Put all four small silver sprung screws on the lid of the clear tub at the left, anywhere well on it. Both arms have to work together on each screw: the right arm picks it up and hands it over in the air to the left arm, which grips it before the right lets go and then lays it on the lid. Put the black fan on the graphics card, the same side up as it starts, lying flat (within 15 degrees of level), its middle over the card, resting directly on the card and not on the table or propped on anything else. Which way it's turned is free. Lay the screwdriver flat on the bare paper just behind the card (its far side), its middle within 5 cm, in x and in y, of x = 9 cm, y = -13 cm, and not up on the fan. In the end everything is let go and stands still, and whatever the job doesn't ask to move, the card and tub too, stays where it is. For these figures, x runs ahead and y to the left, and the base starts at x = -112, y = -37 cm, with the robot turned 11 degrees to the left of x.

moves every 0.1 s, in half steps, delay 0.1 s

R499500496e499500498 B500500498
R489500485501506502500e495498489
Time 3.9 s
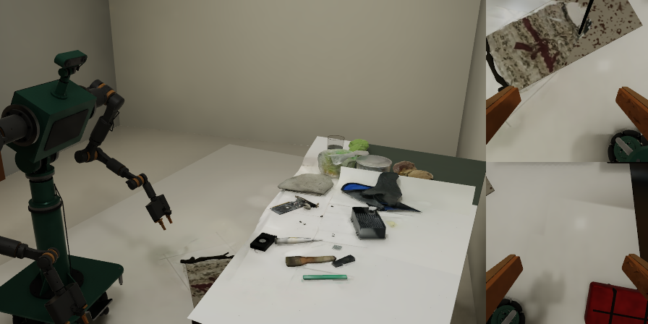C520 R351805618539591486468499405072e249718645 L402805823543589486472498404072e302716859 E500527

R479498465503512501500e487494479
R467496447503516501500e480492469
R458492431504522501500e471488461
R451484417504526499500e466482452
R444476402504530499500e461478443
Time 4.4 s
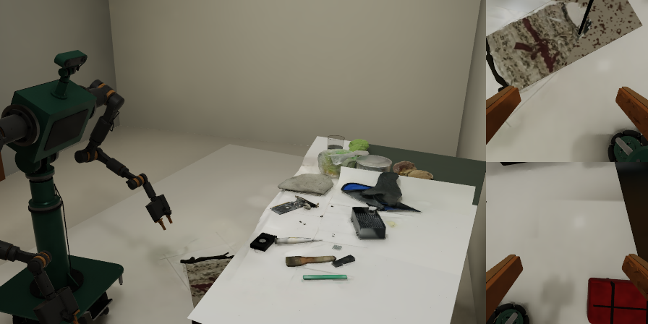C520 R344803606538591483454503411072e244716638 L402805823543589486472498404072e302716859 E500527

R439468391506534498500e457472436
R439456383505538496500e455464430
R437444377505540494500e452454425
R440430374506542492500e450446421
R444416373505542490500e451436417
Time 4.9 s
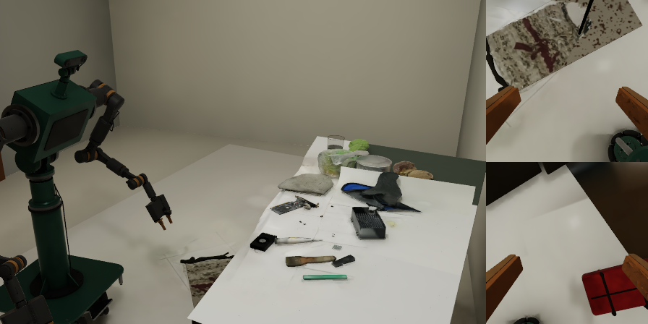C520 R329791576536590476426511433072e233707621 L402805823543589486472498404072e302716859 E500527

R449400377505542488500e452426414
R458388383505540488500e457416415
R471376392506538486500e463408415
R483364405507538483500e468398416
R494354420509536482500e475388418
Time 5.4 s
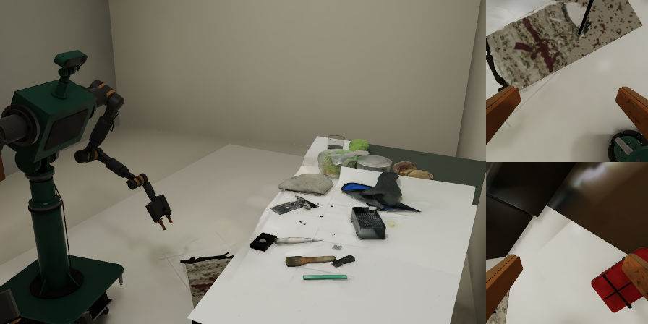C520 R319761546538587469409528468072e222686600 L402805823543589486472498404072e302716859 E500527

R508350439509532482500e485380423
R520348458510530484500e495374428
R531350480514528485500e505368434
R544354501514524485500e515364441
R551362524517520486500e526362448
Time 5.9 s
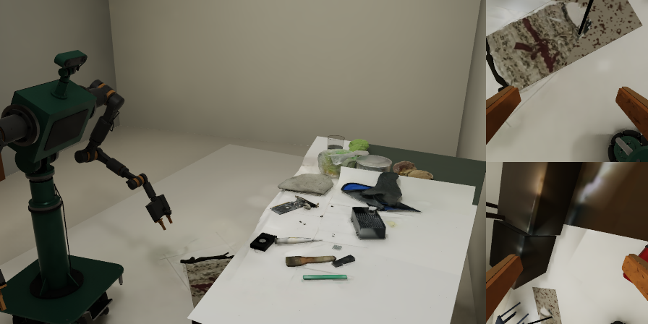C520 R325721536543584468411546501072e220654581 L402805823543589486472498404072e302716858 E500527

R555374548518518490500e537364457
R556386566519516494500e548366464
R556402585520514498500e557368474
R552418601521514502500e567374481
R546434614521512506500e574380489
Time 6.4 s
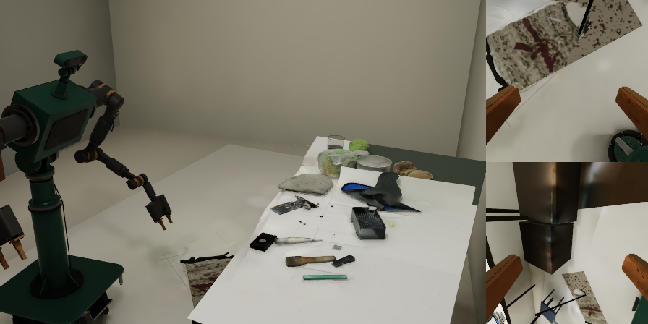C520 R340690553546586477418551526072e230619571 L402805823543589486472498404072e302716858 E500527

R534454623522510510500e579386498
R522462625519510513500e580392509
R511474624518512517500e583404512
R499488626517512520500e585414518
R487498619513510521500e582422523
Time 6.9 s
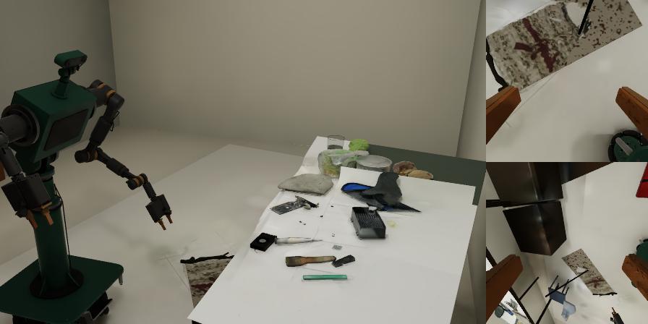C520 R347679588535593492418535545072e250592572 L402805823543589486472498404072e302716858 E500527

R476502612511510522500e580432528
R469506604509510522500e576440529
R464508593507510523500e572448530
R460510580505510522500e566456532
R458510567502510520500e559464530
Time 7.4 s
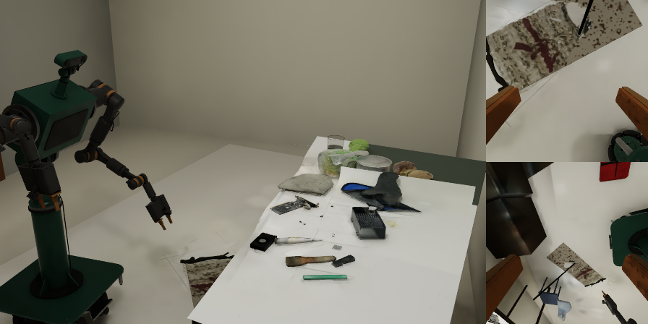C520 R340680617516599500418514556072e270576579 L402805823543589486472498404072e302716858 E500527

R458510555500508519500e553472528
R464510545499506517500e545478524
R470508532500506513500e536482520
R477504520499504509500e523488514
R486502509498502507500e515494508
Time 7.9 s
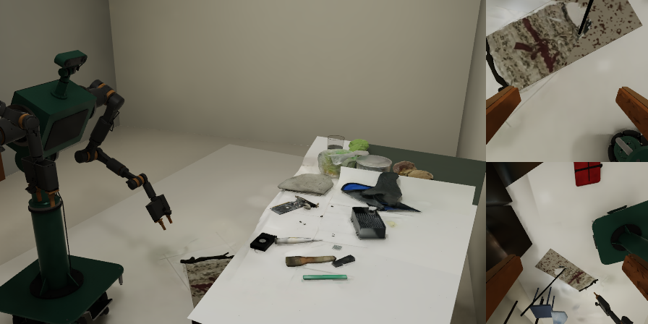C520 R331682631503600501420501561072e281570584 L402805823543589486472498404072e302716859 E500527

R496502499e508496504
R498502494
R498502494
R499502496
R500502494
R499500496
hold
L505498503e501500504
L514494506499502496500e507500515
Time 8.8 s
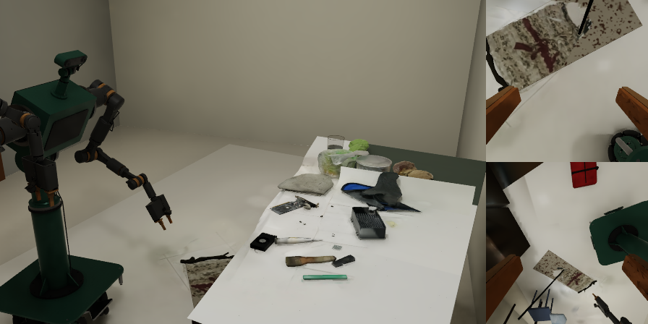C520 R330682632501600501421500561072e283569585 L402805823543589486472498404072e302716859 E500527

L527488513500506492500e513498529
L542480520500510487500e522496543
L556472525499512484500e530492558
L565464528498514482500e540488569
L574454529498518480500e550482579
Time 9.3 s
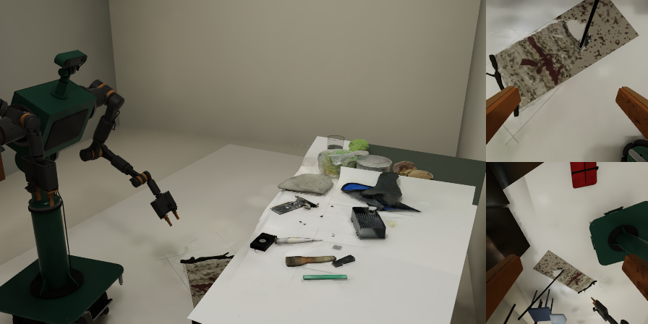C520 R330682632500600501421500561072e283569585 L412800827551584481465501406072e308714870 E500527

L583444531497522476500e556474585
L587434530498524473500e564466591
L589422529498524473500e573456595
L589410525499526475500e582444594
L588400519499530475500e588432594
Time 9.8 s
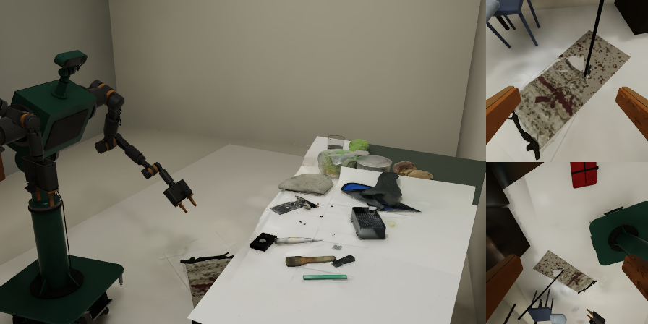C520 R330682632500600501421500561072e283569585 L435782834563570466447507415072e324705892 E500527

L585388511496532474500e592418589
L578380507496532474500e595406584
L572372503497534476500e596394573
L563366495497536478500e597382562
L555362489498534480500e593374549
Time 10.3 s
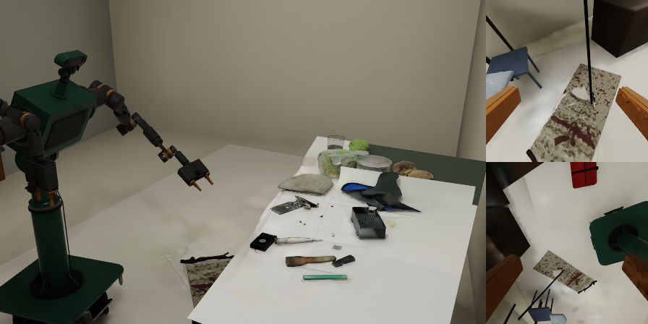C520 R330682632501600501421500561072e283569585 L455749834564552443427517434072e348681913 E500527

L545360482498534482500e591364537
L536354474498536482500e587356523
L525358471499534484500e580354509
L517360466500532485500e572354495
L507364460500532487500e566354482
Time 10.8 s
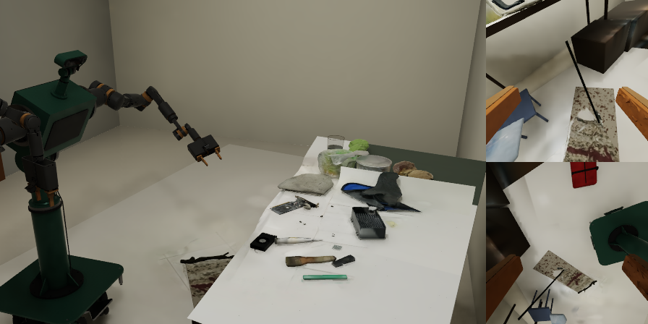C520 R330682632501600501421500561072e283569585 L464712828550541424414529459072e371646920 E500527

L500370458501532489500e556358470
L495376458501530491500e543370462
L488386455501528491500e536376453
L484396455502524493500e530382447
L482404455503522495500e522392443
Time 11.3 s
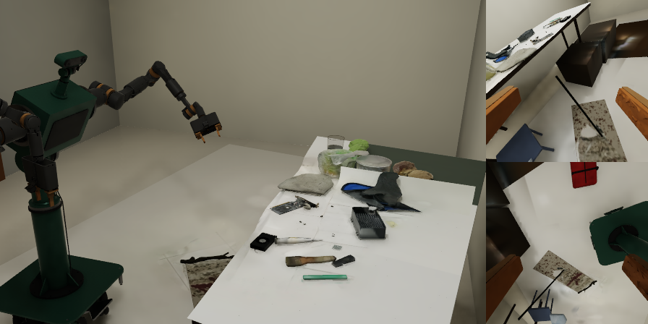C520 R330682632501600501421500561072e283569585 L463679816530536412408536483072e383611911 E500527

L478414457503522495500e516404443
L479426460503518495500e510418445
L481436464501516497500e507430448
L480448469501514497500e505442455
L484462476501510497500e501456462
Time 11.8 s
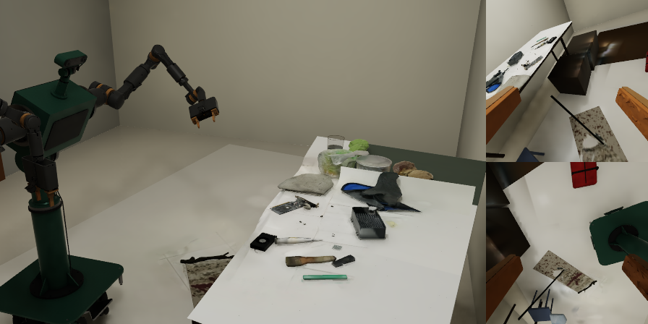C520 R330682632501600501421500561072e283569585 L457658805515536408408539500072e387589897 E500527

L488472483501506497500e500468473
L493484490e500482485
L497494497e500494494
hold
hold
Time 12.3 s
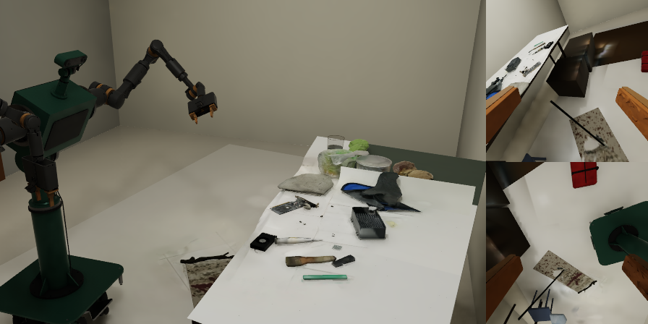C520 R330682632501600501421500561072e283569585 L455653802513536408409540503072e387582892 E499531

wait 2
E430673
E430673
E472631
E498561
E499514
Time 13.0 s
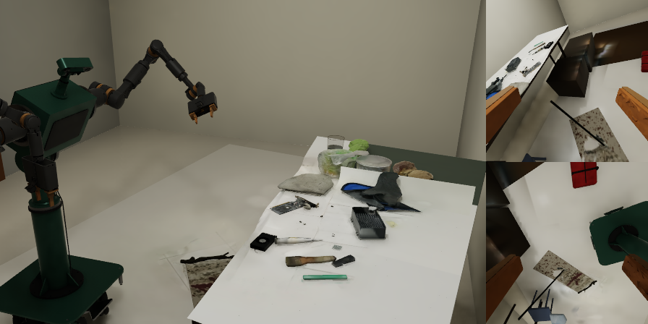C520 R330682632501600501421500561072e283569585 L455653802513536408409540503072e387582892 E486559

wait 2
B505499501
B510498502
B515498502
B518497503
B519497503
